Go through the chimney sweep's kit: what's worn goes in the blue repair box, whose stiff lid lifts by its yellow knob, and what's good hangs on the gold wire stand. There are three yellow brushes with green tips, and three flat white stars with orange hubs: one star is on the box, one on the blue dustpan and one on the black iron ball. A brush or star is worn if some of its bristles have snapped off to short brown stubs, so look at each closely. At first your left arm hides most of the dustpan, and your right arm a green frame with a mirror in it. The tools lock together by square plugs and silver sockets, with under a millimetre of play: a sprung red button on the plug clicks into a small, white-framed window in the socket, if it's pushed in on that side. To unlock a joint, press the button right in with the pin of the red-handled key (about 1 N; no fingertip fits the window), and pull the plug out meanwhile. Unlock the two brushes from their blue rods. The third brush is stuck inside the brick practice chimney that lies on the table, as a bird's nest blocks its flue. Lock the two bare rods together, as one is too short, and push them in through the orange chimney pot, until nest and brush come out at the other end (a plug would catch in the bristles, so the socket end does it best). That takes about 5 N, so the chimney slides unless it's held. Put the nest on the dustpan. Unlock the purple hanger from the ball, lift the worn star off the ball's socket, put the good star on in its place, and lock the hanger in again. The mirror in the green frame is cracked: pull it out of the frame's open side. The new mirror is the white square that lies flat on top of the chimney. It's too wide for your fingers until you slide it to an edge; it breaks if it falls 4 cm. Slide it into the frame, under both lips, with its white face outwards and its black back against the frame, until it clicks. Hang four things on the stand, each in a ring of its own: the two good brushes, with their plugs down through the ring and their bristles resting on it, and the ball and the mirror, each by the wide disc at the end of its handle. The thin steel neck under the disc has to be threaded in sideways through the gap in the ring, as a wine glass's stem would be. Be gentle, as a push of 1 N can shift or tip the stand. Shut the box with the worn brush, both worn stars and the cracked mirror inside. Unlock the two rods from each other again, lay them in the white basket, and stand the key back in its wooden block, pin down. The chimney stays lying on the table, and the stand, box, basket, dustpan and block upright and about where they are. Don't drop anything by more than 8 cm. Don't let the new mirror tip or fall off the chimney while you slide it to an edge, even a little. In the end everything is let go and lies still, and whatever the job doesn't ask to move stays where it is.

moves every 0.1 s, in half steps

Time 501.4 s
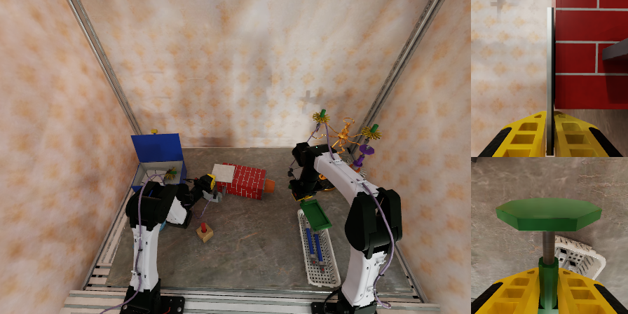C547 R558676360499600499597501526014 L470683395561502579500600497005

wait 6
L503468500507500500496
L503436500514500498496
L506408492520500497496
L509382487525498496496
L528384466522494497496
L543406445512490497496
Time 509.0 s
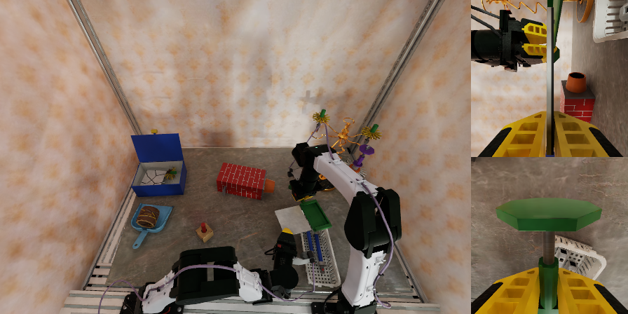C547 R558676360500600498597501526014 L539674329526501597499600499005

hold
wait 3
R497500498497500500490
R496500499
R496498499
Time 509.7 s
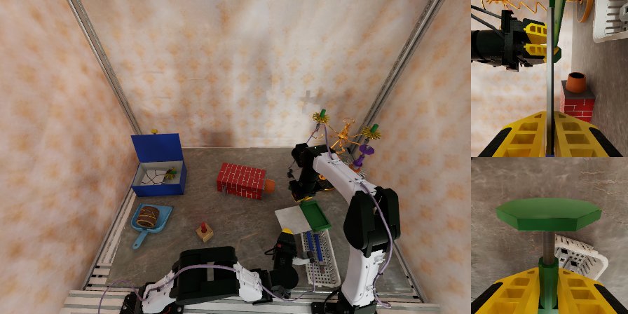C547 R558677359500600497597501525014 L539674329526501597499600499005

R496496499
R496492502
R496490502
R496490502
R498492503
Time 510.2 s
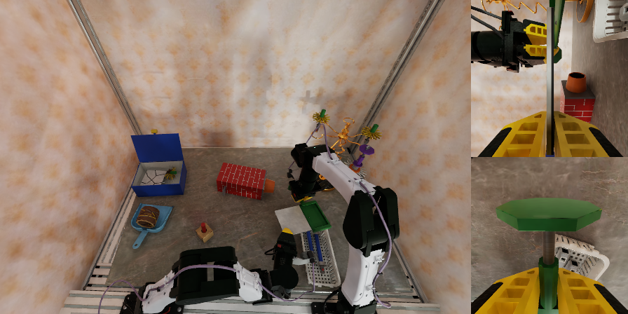C547 R558677359500600496597501525014 L539674329526501597499600499005

R499494502
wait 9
R500498500
R497496500
hold
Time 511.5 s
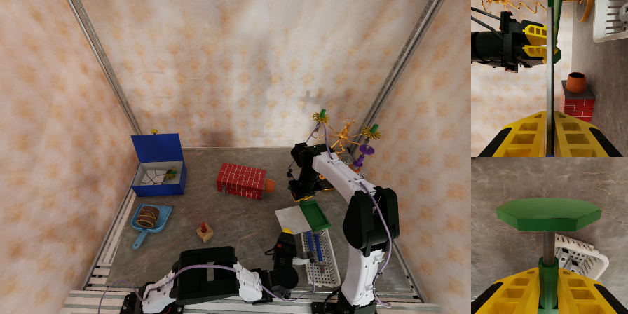C547 R558677359500600497597501526014 L539674329526501597499600499005

hold
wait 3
R494500498
R490500497
R490500497
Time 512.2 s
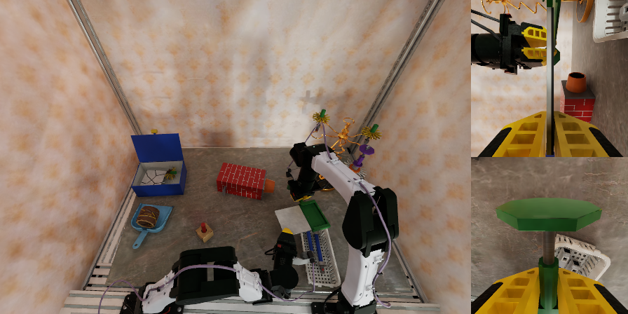C547 R556676359500600497597501526014 L539674329526501597499600499005

R488500496
R486500495
R490500497
R488500496
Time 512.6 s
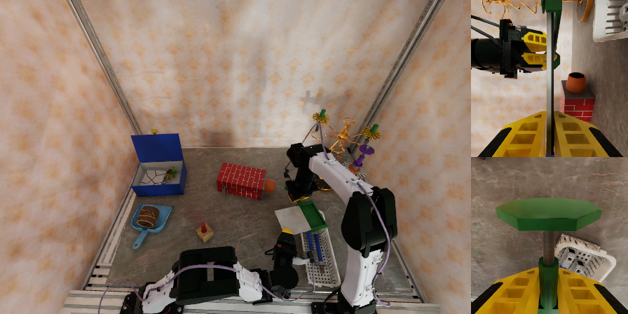C547 R554676359500600497596501526014 L539674329526501597499600499005

R488500496
R490500497
R486500495
R482500494
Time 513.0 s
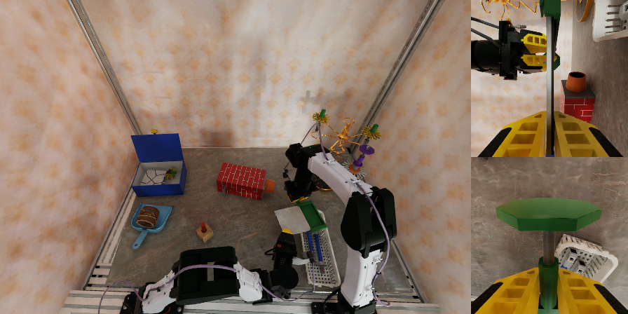C547 R554676358500600497596501526014 L539674329525501597499600499005

R482502494
R482500494
R485500494
R486502495
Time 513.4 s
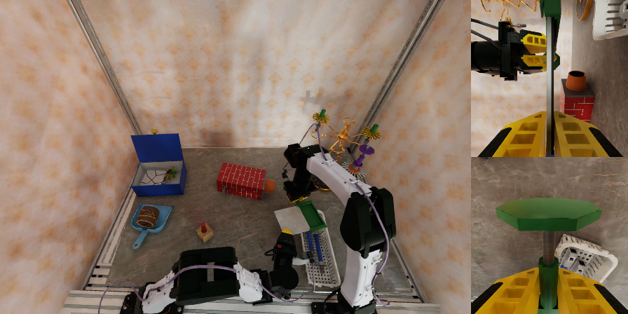C547 R553676358501600497596499527014 L538674329525501597499600499005

R486502495
R486500495
R486502495
R486502495
